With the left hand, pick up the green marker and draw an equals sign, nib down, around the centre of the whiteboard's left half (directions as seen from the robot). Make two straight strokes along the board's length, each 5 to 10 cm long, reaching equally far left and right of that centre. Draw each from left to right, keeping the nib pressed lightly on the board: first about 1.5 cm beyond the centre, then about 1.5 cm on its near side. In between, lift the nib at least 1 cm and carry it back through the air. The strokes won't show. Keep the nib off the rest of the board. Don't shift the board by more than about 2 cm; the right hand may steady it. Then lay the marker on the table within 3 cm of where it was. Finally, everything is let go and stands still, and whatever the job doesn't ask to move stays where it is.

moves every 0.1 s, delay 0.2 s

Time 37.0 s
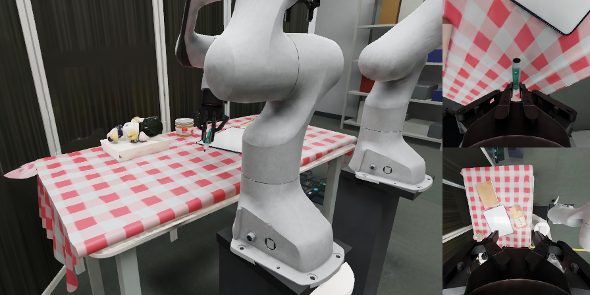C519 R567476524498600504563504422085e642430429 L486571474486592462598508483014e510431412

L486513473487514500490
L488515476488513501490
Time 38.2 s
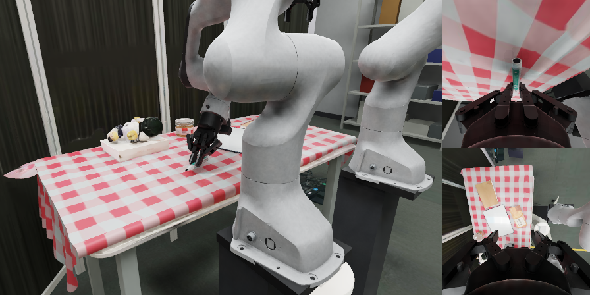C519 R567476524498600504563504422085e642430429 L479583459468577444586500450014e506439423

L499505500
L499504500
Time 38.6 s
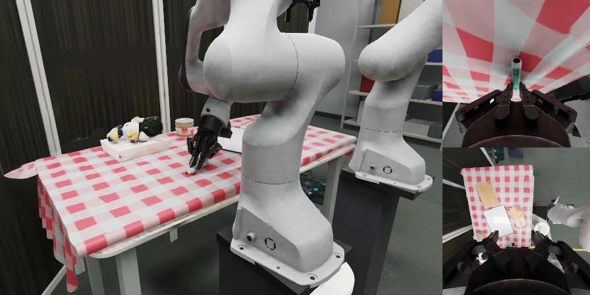C519 R567476524498600504563504422085e642430429 L479586459468577444587500450014e505440425

L500503500
hold
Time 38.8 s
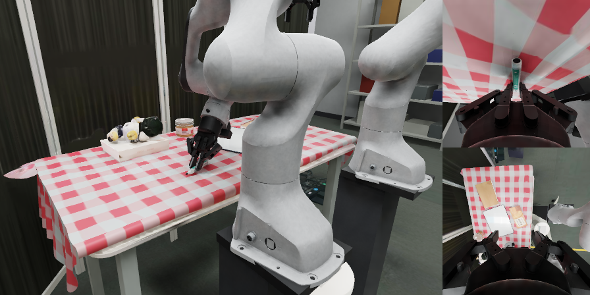C519 R567476524498600504563504422085e642430429 L479587459468577444587500450014e505441425

hold
hold
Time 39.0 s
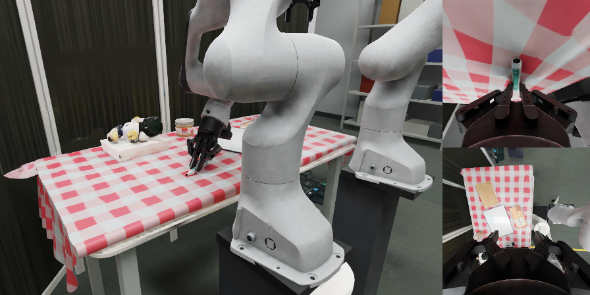C519 R567476524498600504563504422085e642430429 L479587459468577444587500450014e505441425

L500500499500500500531
L500500499500500500531
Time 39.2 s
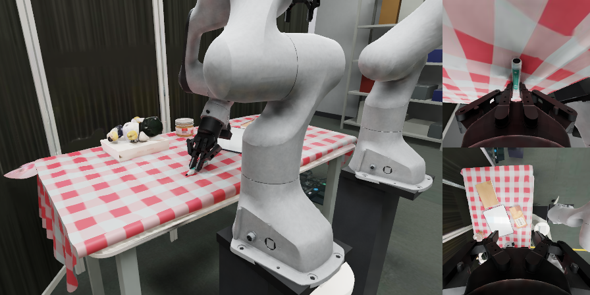C519 R567476524498600504563504422085e642430429 L479587459468577444587500450014e505441425

L500499500500500500530
L500499500500500500521
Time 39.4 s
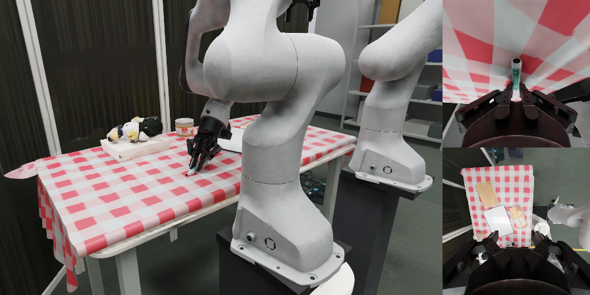C519 R567476524498600504563504422085e642430429 L479587459468577444587500450028e505441425

L500495500500500500513
L500493499500500499505
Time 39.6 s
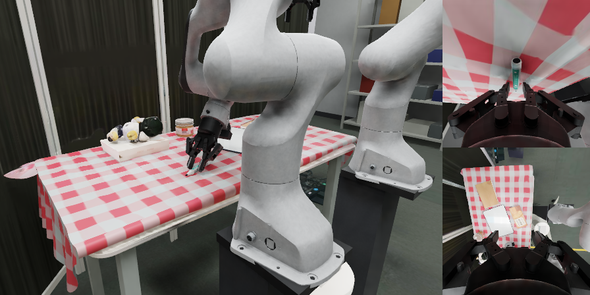C519 R567476524498600504563504422085e642430429 L479587459467577445586500450040e505441425

L502480502501500498500
L503470504503500498500
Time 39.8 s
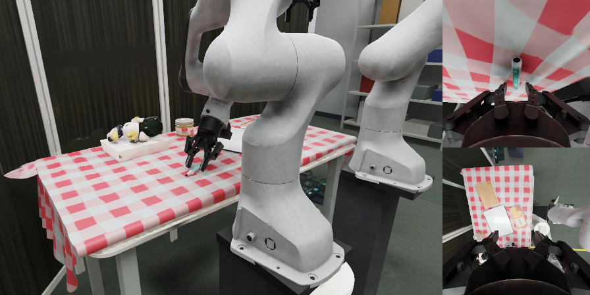C519 R567476524498600504563504422085e642430429 L479585459468577445586500450045e506439423

L505458508508500495500
L507454508512500492500
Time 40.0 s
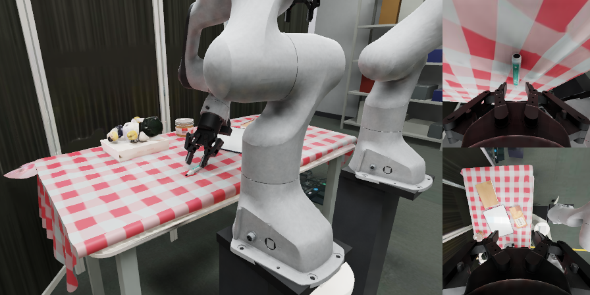C519 R567476524498600504563504422085e642430429 L479580460469579447586500450045e508436419

L506455507515499491500
L505459506514500491500
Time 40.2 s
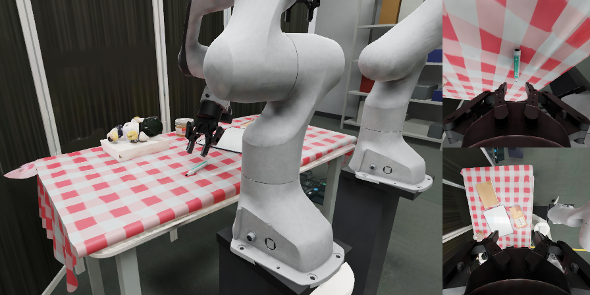C519 R567476524498600504563504422085e642430429 L480570463473585454586500450045e512431410

L505479504508501495500
L503496501
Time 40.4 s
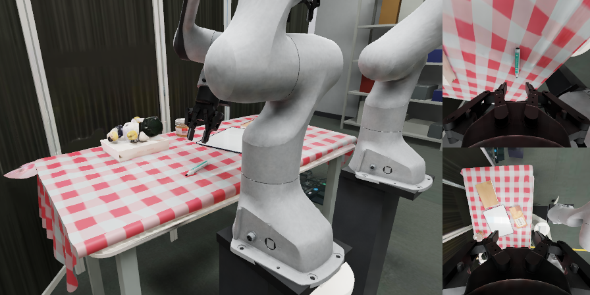C519 R567476524498600504563504422085e642430429 L481561464478591464587501450045e516426400

L502506500
L500503501
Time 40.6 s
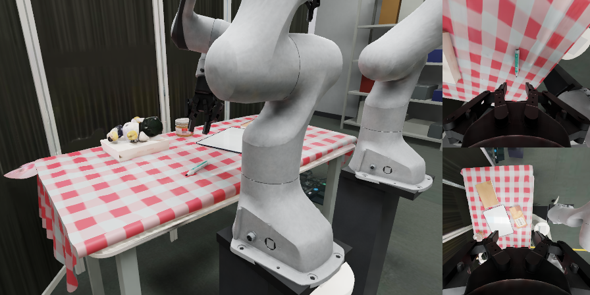C519 R567476524498600504563504422085e642430429 L482559464480592466586500450045e517425397

L498498501
hold
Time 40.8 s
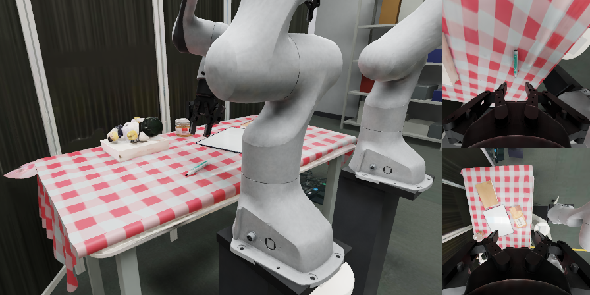C519 R567476524498600504563504422085e642430429 L482560465480592466586500450045e517425398

hold
hold
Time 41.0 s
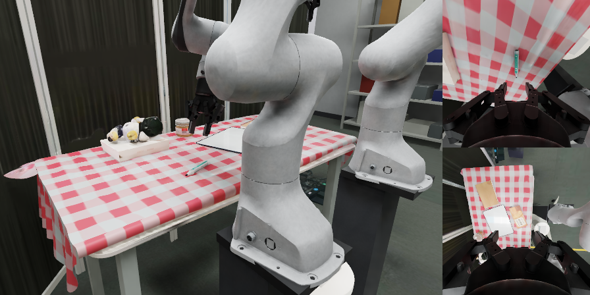C519 R567476524498600504563504422085e642430429 L482560465479592465586500450045e517425397

hold
hold
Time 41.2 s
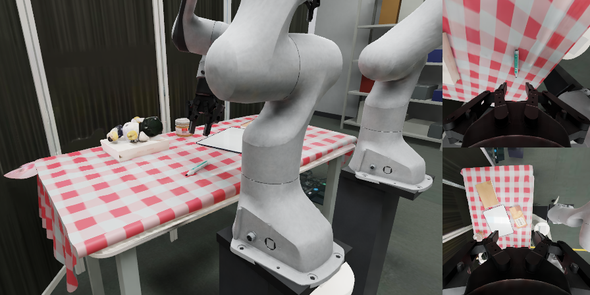C519 R567476524498600504563504422085e642430429 L482560464479592465586500450045e517425397

hold
hold
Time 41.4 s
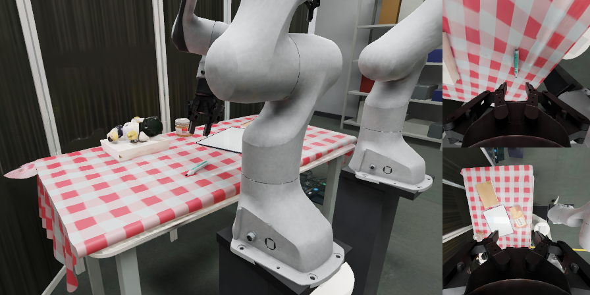C519 R567476524498600504563504422085e642430429 L482560464479591465586500450045e517425397

hold
hold
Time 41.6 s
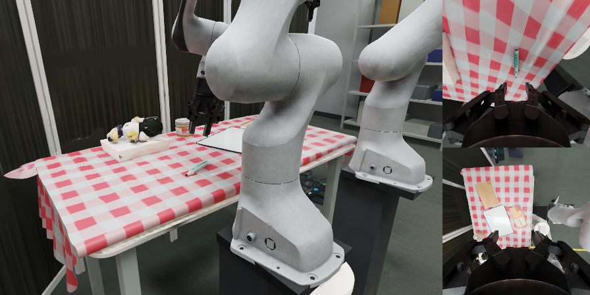C519 R567476524498600504563504422085e642430429 L482560464479591465586500450045e517425398

hold
hold
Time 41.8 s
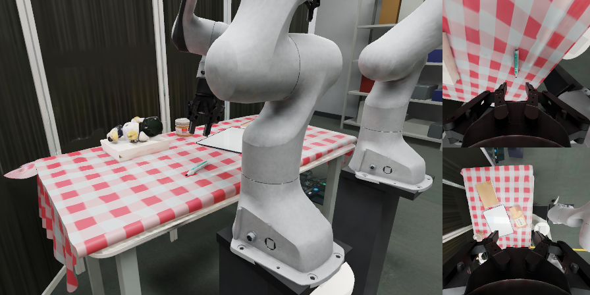C519 R567476524498600504563504422085e642430429 L482560464479591465586500450045e517425398

hold
hold
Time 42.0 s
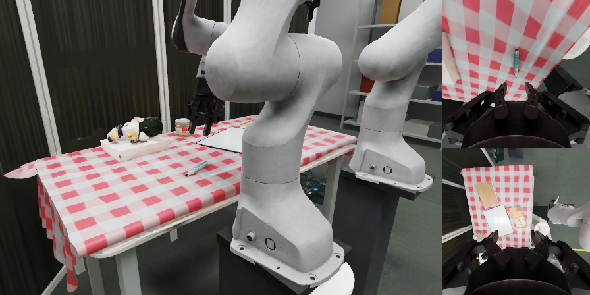C519 R567476524498600504563504422085e642430429 L482560464479591465586500450045e517425398

hold
hold
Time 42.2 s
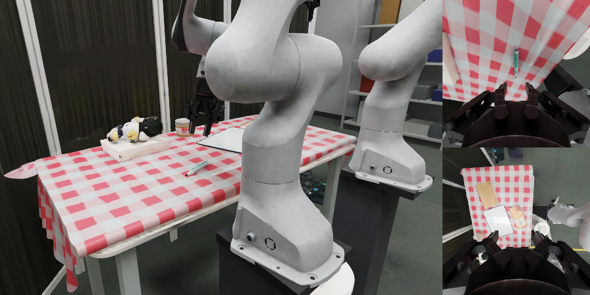C519 R567476524498600504563504422085e642430429 L482560464479592465586500450045e517425398

done
